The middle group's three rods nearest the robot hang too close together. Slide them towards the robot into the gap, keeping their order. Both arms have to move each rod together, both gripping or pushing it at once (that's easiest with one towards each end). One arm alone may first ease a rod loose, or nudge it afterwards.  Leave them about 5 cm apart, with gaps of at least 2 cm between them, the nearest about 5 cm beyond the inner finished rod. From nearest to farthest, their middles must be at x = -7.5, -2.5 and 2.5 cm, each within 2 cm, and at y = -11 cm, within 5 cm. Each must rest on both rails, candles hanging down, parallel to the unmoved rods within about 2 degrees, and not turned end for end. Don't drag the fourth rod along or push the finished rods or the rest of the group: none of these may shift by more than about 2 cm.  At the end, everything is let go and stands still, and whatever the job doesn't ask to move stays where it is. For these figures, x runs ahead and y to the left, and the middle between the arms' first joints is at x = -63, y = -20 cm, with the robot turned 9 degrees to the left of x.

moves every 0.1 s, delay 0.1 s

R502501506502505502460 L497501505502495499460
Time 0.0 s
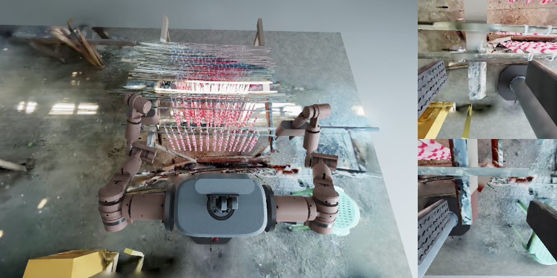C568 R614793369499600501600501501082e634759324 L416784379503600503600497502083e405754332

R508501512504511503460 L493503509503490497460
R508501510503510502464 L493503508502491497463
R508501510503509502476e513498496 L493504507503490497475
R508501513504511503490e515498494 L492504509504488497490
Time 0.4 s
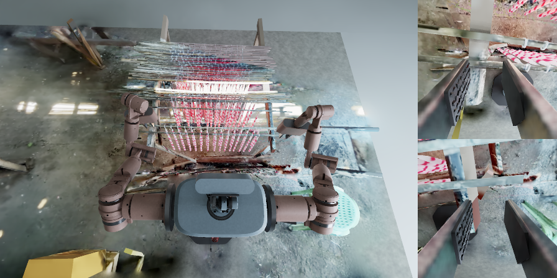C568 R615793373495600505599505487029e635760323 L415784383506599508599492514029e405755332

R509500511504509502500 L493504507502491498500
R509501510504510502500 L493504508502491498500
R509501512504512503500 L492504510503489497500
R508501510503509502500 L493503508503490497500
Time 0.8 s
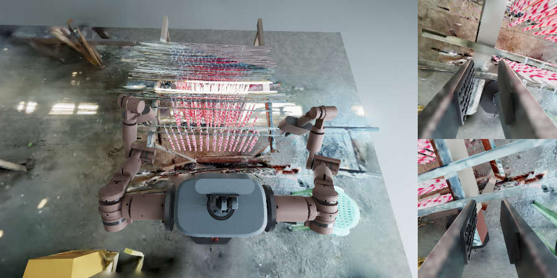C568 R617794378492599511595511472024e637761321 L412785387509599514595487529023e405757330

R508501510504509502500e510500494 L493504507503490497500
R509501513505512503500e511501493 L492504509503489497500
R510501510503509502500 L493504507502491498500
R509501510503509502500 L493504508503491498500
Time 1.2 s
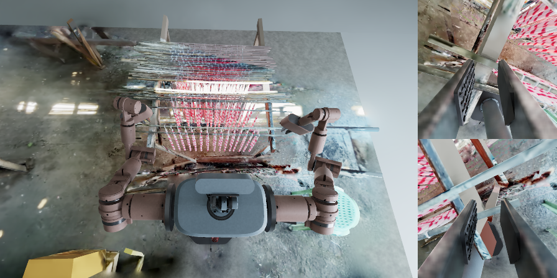C568 R619794382489598517589517458024e639762319 L409786390510597521589482543023e404758329

R509501513504511503500 L492504509503489497500
R508501510504509502500 L493504507502491497500
R508501510504510502500 L494504508503491497500
R509501512504512502500 L493504509504489497500
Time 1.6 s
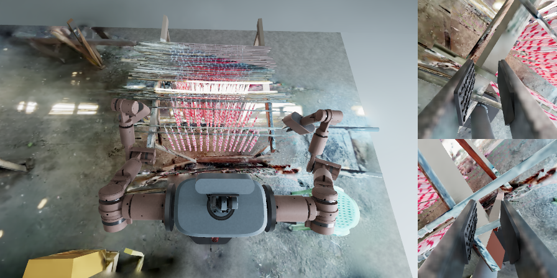C568 R622795387488597523581523446024e638764318 L406786394511596527581476554023e405760327

R508500511503509502500 L493504507503491498500
R507500511504509502500e503502496 L493504508502491498500
R509500513505512503500e503504494 L492504510503488497500
R509501509503509502500 L494504507503490497500
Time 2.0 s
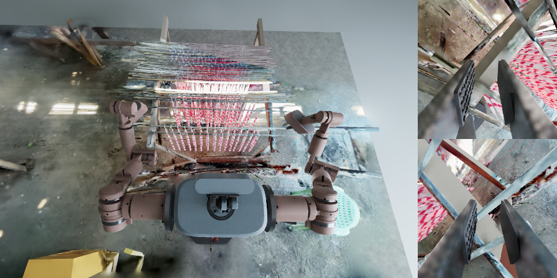C568 R623796392487595530569530434024e637765317 L403787398510594534570470565023e406762326

R508501510503509502500 L494505507502491497500e511503498
R509501513504511502500 L493504510503489497500e512503498
R508500510504510502500 L495504508503491497500
R508500510504510502500 L494504507503491497500
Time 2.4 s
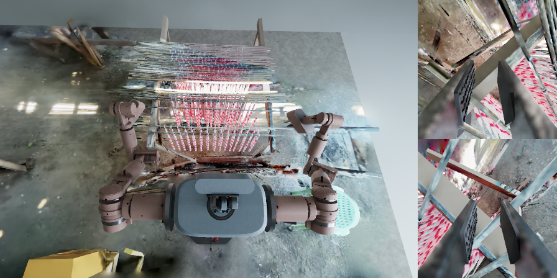C568 R626796396489593536557536426024e635767315 L400788402508591540558463573023e410763325

R509501512504511502500 L492504509503489497500
R508500511504509502500 L494504508502491498500
R508500511504509502500 L494504508502491498500
R509500512504512502500e499503497 L493504509503489497500
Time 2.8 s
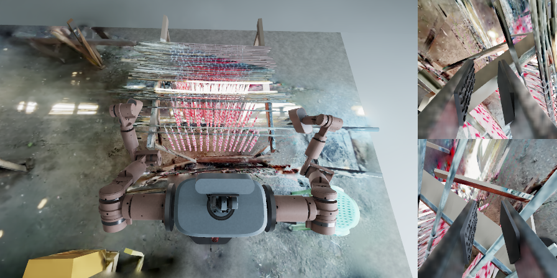C568 R628797401490590542543542420024e632769314 L397788406506589545545457579023e412764323

R508500510503510502500e500502497 L493504507503491497500
R509500510503508501500 L494505507503491498500
R510500511504510502500 L493504508503490498500
R508500510504510502500 L494504508502491497500
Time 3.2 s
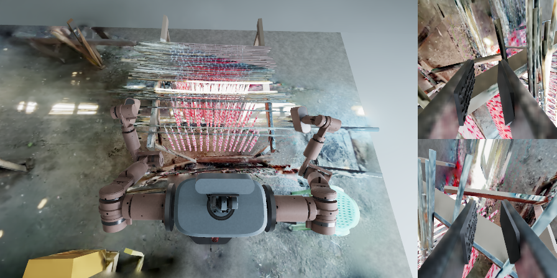C568 R630797406494588548528548417024e630771313 L394789410502586550530451582023e415765322

R507500509503509502500 L494504507502492497500
R507500509503508501500 L495503507503493498500
R507499508503507501500 L495504506502493499500
R507499507503506501500 L496504505501494498500
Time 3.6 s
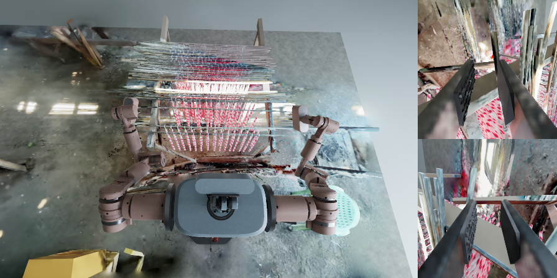C568 R632798410497585552515552416024e626772313 L391789413499584554518447583023e417766321

R506499505502504500500 L498503503501496499500e494503497
R506499504501503500500 L497503503501497500500e492504496
R506499505501503500500e505499500 L496503503500498500500
R506499505501503500500e506499499 L496503503500498499500
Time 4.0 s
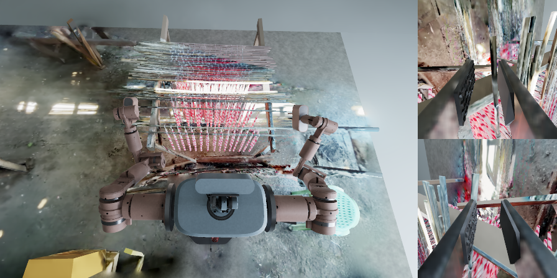C568 R633799411499584554508554416024e624772313 L391790415497583555511445583023e416767321

R506499505 L497503503501498499500
R506498505502502499500 L497502503501498500500
R506498504502502499500 L498503502500498500500
R506499503501502499500 L498503502e493501499
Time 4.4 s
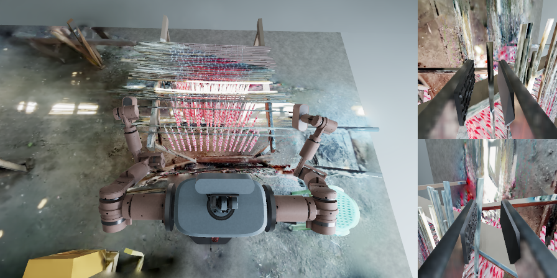C568 R634799414500583555504555417024e625772313 L389790416496582557508444582023e416767321

R505499503 L498503502500498500500e491502498
R505498503501501500500 L497503502
R505498503 L497503502500499500500
R504498503501501499500 L498502501
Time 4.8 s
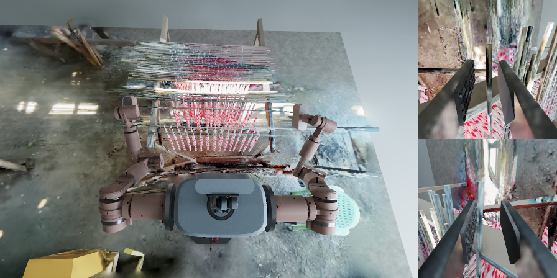C568 R635799414501583555503555417024e624772313 L389791417495582557506444582023e415767320

R505498503 L498502501
R505498503501502499500 L498502502500499499500
R505498502 L498502502
R505498502e506499499 L498502501500499500500
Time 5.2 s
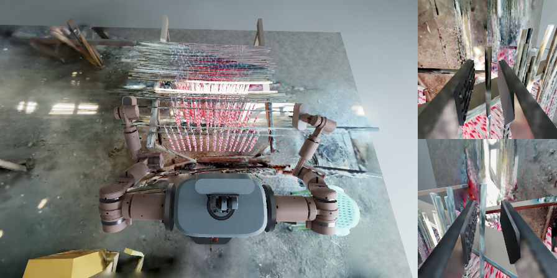C568 R635799415502583556500556417024e624772314 L388791418495582557504443582023e414767320

R505498503501501500500e507499499 L498502501500498500500
R505498503 L498503501e494502498
R506498503501501499500 L499503502e492502497
R505498503 L498502502500499500500
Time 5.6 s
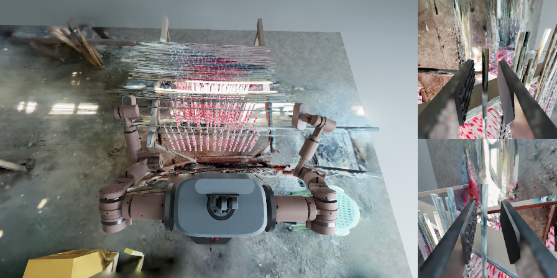C568 R635799416501583556498556417024e624772314 L388791419494582557502443582023e414767320

R504498501 L498502500
R504498500 L499502499
R504498501 L499502500
R504498501 L500503500
R503498500 L500502500
R502499500
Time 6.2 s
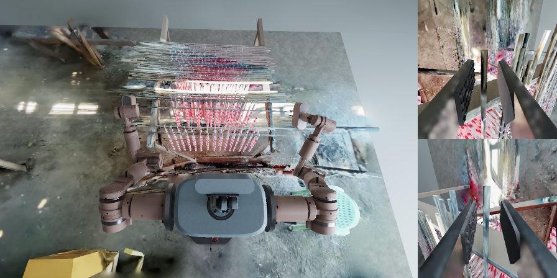C568 R636799417502582557498557418024e624772314 L387791419494582558501442582023e413767320

hold
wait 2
R500503503 L500504502
R501506505 L500507504
R500507505 L500508504
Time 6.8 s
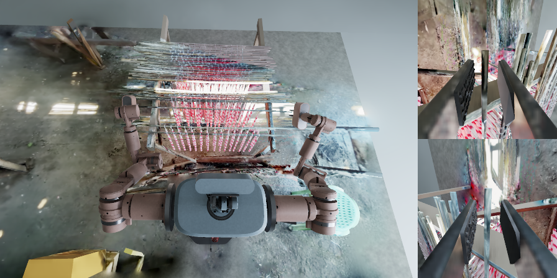C568 R636800418502582557498557418024e625772314 L387792420494582557501443582023e413767320

R500506504 L499507504
R500505504 L499506503
R500505504 L500505503
R500505503 L500505503
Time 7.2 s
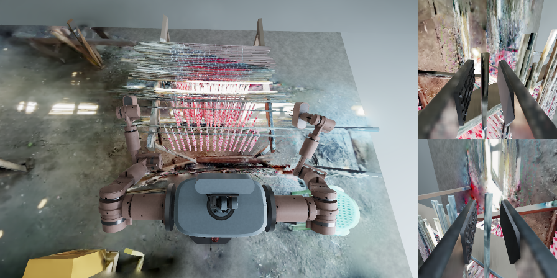C568 R637802419503582557498557418024e625772314 L387795421493582557501443582023e412768320

R500504503 L500505502e494502497
R500503503 L500504502e493502497
R500503502 L499504502
R499504502 L499503502
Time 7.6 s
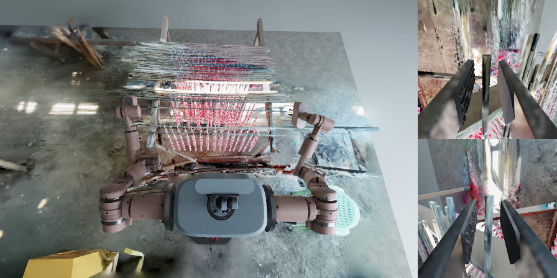C568 R637803421503582557498557418024e624772314 L387797422493582557501443582023e411768319

R499503502 L500503502
R500503502 L500503502
R500502502 L500502502
R500502501 L500502501
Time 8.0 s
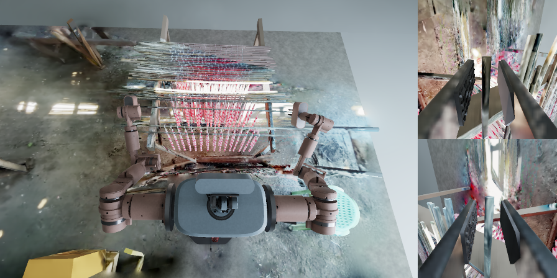C568 R637805422503582557498557418024e624772314 L387798423493582557501443582023e411768319

R499502501 L500502501
R499502501 L500502502
R500502501 L500502502
R500503502 L500502501
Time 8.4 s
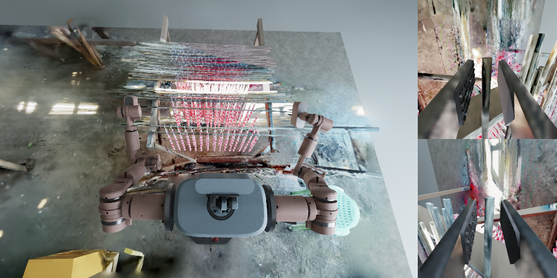C568 R637805422503582557498557418024e624772314 L387799424493582557501443582023e410768319

R500503502 L500502501
R500502501 L500502501
R500502501 L499501501e494501498
R499502501 L499502502e494501498
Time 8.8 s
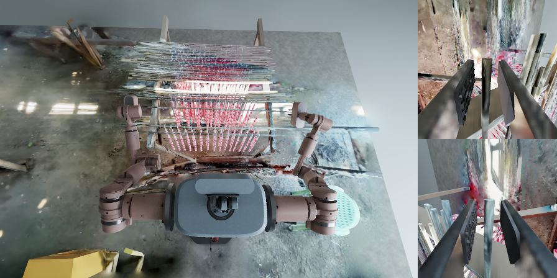C568 R637806423503582557498557418023e624772314 L387800424493582557501443582023e410768319

R499502501 L499502501
hold
hold
hold
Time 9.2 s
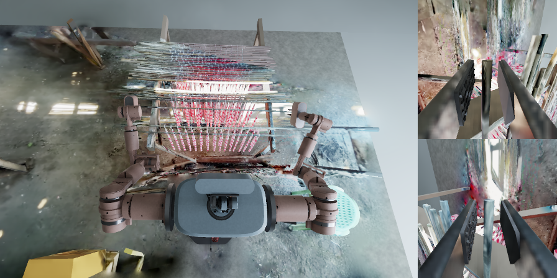C568 R637807423503582557498557418023e623772314 L387800425493582557501443582023e409768319

hold
R500500500500501500477 L500500500500500500477
R500500500500501500477 L500500501500500500477
R500500500500500500492 L500500500500500500490
R500500500500500500492 L500500500500500500491
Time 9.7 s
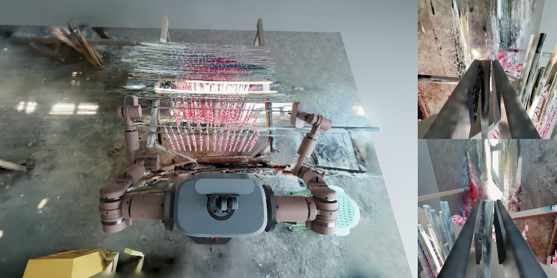C568 R637807423503582557497557418010e623772314 L387800425493582557502443582010e409768319

R500500500500500500492 L500500500500499500491
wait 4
R500497495 L499498494
R499495489 L499496489
R499498492 L500497493
R498500492 L499499492
R498500489 L499499488
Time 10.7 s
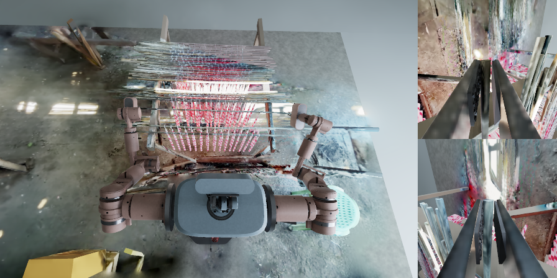C568 R637807420503582557498557418010e623773312 L386800421493582557502443582010e409770317

R499500486 L499500486
R498500486 L499500487
R498501488 L499500488
R498501489 L499499490
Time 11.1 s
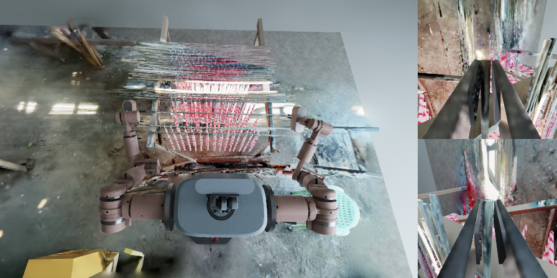C568 R636807414503582557498557418010e623775309 L385800415492582557502443582010e409772314

R498500490 L500499491
R499500491 L500500491
R499500492 L500500492
R499500493 L500499493
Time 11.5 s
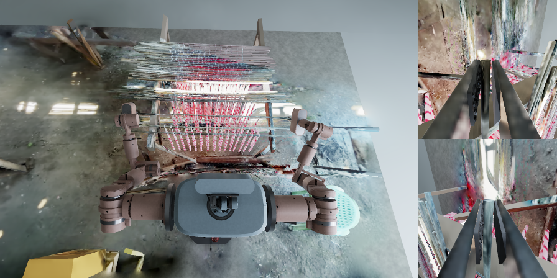C568 R635806411503582557498557418010e624777306 L385800411492582557502443582010e409774311

R499500496 L500499497
R499500496 L500500497
R499500495 L500500495
R499500495e507501494 L500500495
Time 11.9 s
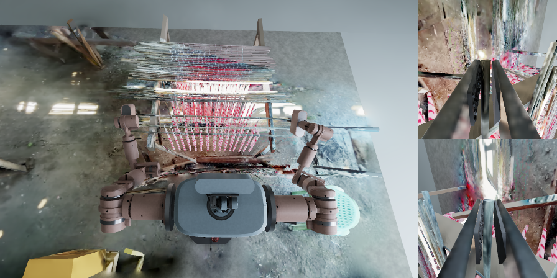C568 R635806408503582557498557418010e624778304 L384800409492582557502443582010e409775310

R499500495e508501495 L500499496
R500500495 L500499496e506501499
R500500496 L500499497e507501499
R500500497 L501500497
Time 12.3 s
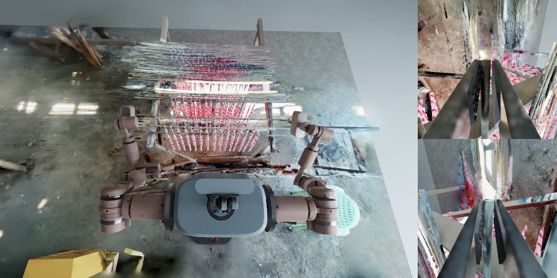C568 R635807406503582556498557418010e626778302 L384800407492582556502443582010e410775309

R499499497 L501499498
R499500497 L500499498
R499500498 L500499498
R499500498 L501500498
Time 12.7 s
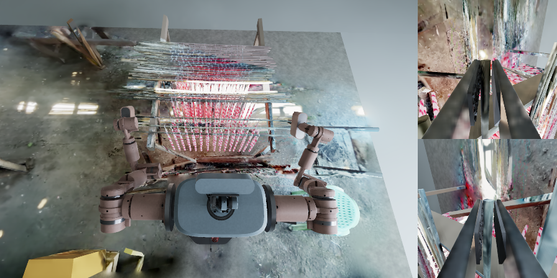C568 R635807405503582557498557418010e626779301 L384800406492582557502443582010e411776308

R500501498 L500500498
R500501498e507500496 L500500498
R499501498e507500496 L501500499
R500501497 L500501499
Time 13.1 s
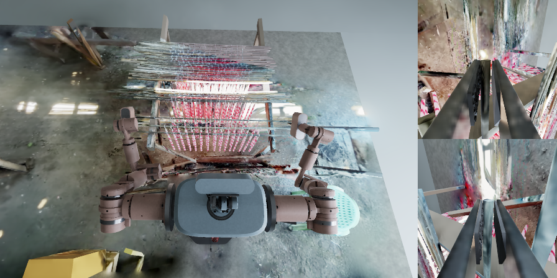C568 R635807404503582556498557418010e627779300 L384800405492582557502443582010e411776308

R500500498 L500501498
R500501498 L500500498
R500501498 L500500498
R499501498 L500501498
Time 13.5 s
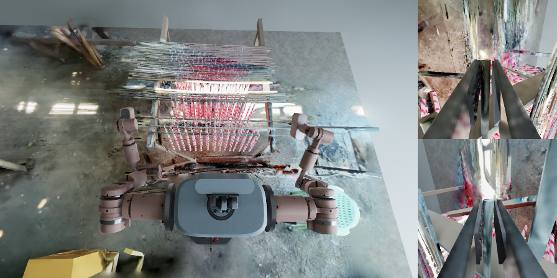C568 R635807403503582557498557418010e628779299 L384800404492582557502443582010e411776307

hold
hold
Re506499498
Re506499498
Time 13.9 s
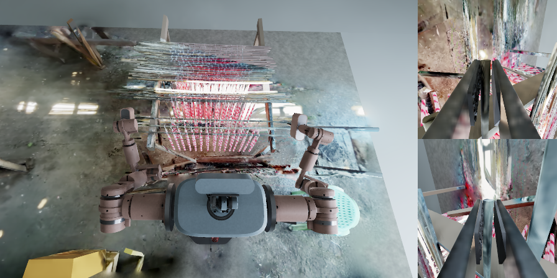C568 R635807403503582557497557418010e628780299 L384800404492582557502443582010e411777307

hold
hold
hold
R500500500500500500514 L500500500500500500514
R500500500500500500513 L500500500500500500513
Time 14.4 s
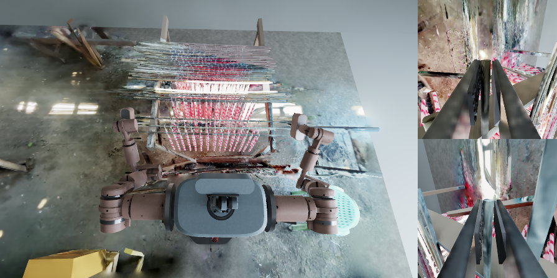C568 R635807403503582557497557418013e629779299 L384800404492582557501443582014e411777307

R500500500500500500505 L500500500500501500505
hold
hold
hold
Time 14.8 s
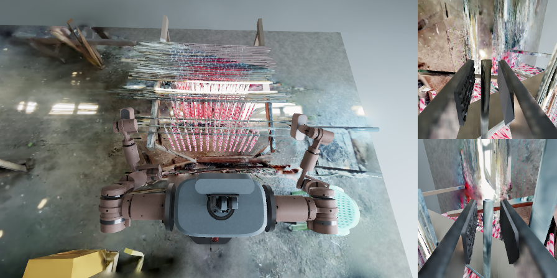C568 R635807403503582557498557418022e629779299 L384800404493582557501443582023e411777307

R500495497 L500495497
R500490494 L501489494
R500493496 L501492496
R500493499 L500492499
R500489500 L500490500
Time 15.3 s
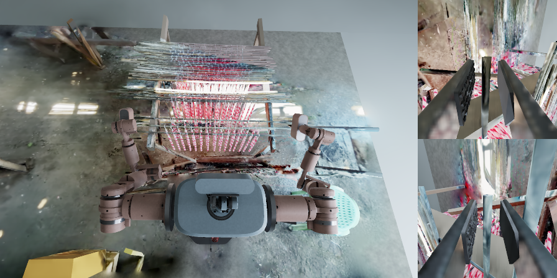C568 R634805401503582557498557418022e630779299 L384797402493582557501443582023e412776308

R501489502 L501490502
R501491503 L501491504
R501493506e508494506 L499493506
R501494509e508493507 L499493508
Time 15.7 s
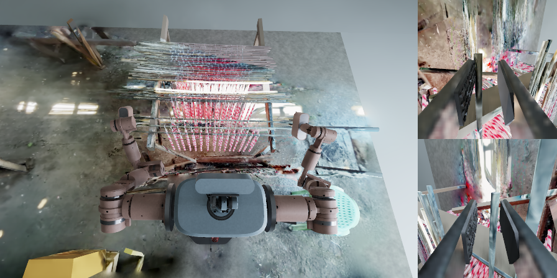C568 R634801402503582557498557418022e631778301 L384794403493582557501443582023e415774311

R501496512 L499496511
R501498514 L498498514500501501500
R501499514 L498499514
R501499514 L498499514
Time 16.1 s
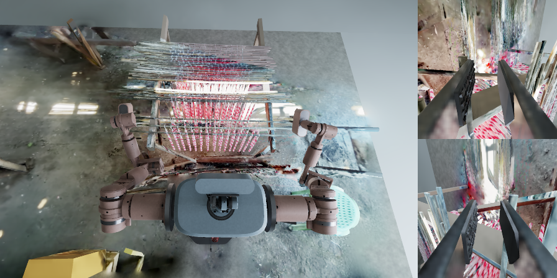C568 R635799407503582557498557418022e632775305 L384793408493582557502443582023e414772314

R500499515 L498499514
R500499515 L498498515501501500500
R500498514 L498498514
R501498514 L497499513500501500500
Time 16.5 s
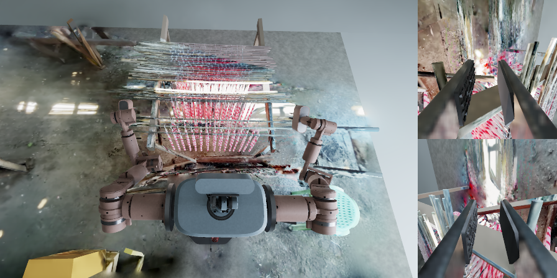C568 R636799413503582557498557418022e632773309 L383793414493582557503443582023e412769317

R501499514e503493509 L497500514
R501500515e503492509 L498499515500501500500
R501500515500499500500 L498499514
R501499514 L497499514500501501500
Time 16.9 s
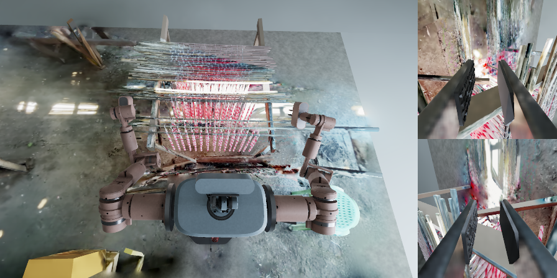C568 R635799419502582557498557418022e631770313 L382793419494582557504443582023e410767320

R500499514 L498499514
R500499513 L498499513
R500498512 L498499512
R500499508 L499499508
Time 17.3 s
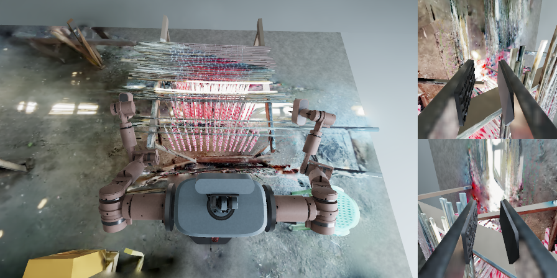C568 R636799424502582557498557418022e631767317 L381793425494582557505443582023e409764323

R500499508 L499499507500501500500
R500500509 L499499509
R500499509 L499499509
R501499508 L499499508
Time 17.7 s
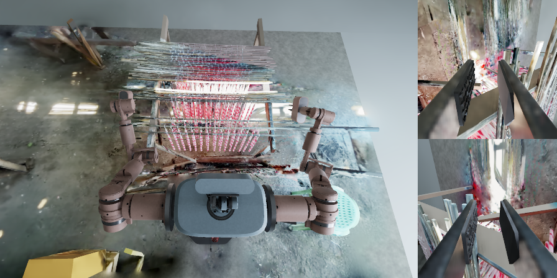C568 R636799428502582557498557418022e630765319 L381793428494582557506443582023e407762325

R501499507500499499500 L499499507500501500500
R500499506 L499499506
R500499506 L499499505
R500500505 L499499505
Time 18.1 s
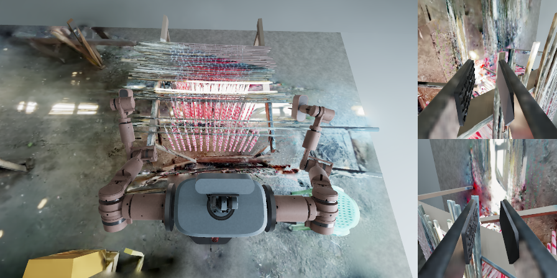C568 R636799430503582557499557418022e630764321 L381793431495582557507443582023e406760327

R500500504 L499500505
R500499504 L499500504
R500499504 L499499504
R500500504 L500499504
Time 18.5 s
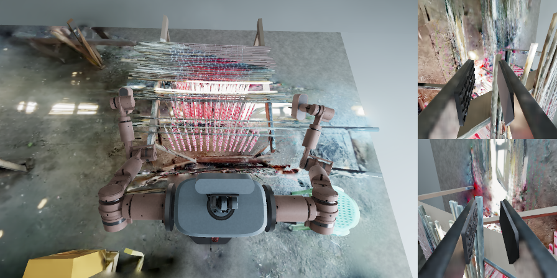C568 R637799432503582557499557418022e630763323 L380793433495582557507443582023e406759328

R500500503 L500499503501501500500
R500499503 L500500502
R500499503 L499500502
R500500503 L499500503
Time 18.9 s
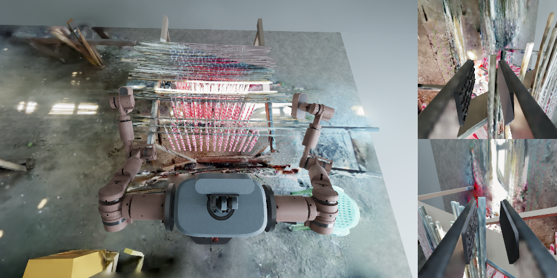C568 R637799433503582557499557418022e629762323 L380792434495581558508442581023e405758328

R500500503 L499500503
R500500502 L500499503
R500499502 L500499502
R500499503 L500499502
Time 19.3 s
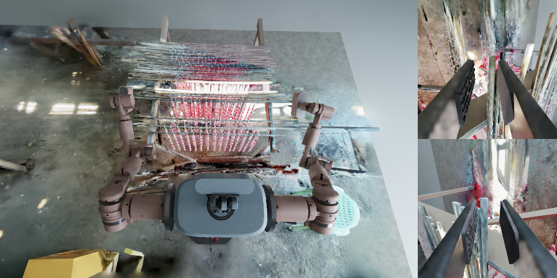C568 R637799434503582557499557418022e629761324 L380793435495581558508443582023e405758329

R500500503 L500500503
R500500503 L500499503
R500500503 L499499503
hold
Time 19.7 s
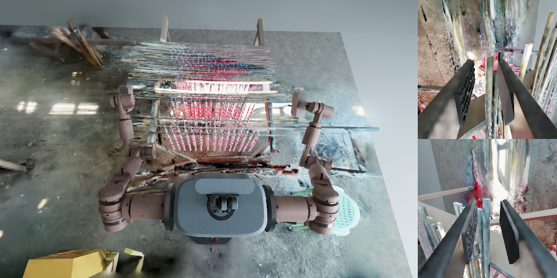C568 R637799435503582557499557418022e629761325 L380793436495581558508443582023e405757329

hold
hold
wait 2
R499502502 L500503502
R499505504 L501505504
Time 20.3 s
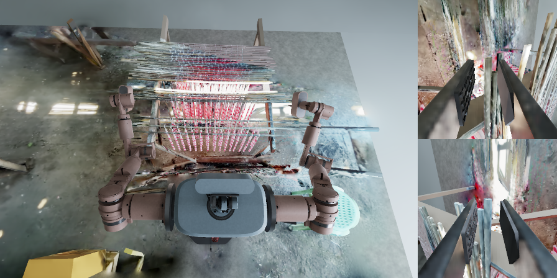C568 R637799436503582557499557418022e629761325 L380793436495581558508443581023e405757329

R499506504 L501505504
R498505504 L501504504
R499503502 L500503503
R500503502 L500503502
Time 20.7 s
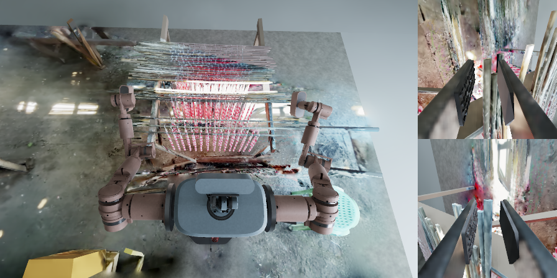C568 R636801437503582557499557418022e628760326 L380794438495581558508443581023e405756330

R500504503 L500503503
R500504503 L500503503
R500503502 L500503502
R500503502 L500503502
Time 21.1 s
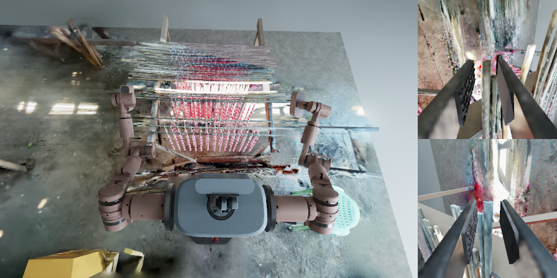C568 R636803438503582557499557418022e628760326 L380796439495581558508443581023e405756330

R499503502 L500503502
R499503502 L499502501
R500502502 L499502501
R500502501 L500502502
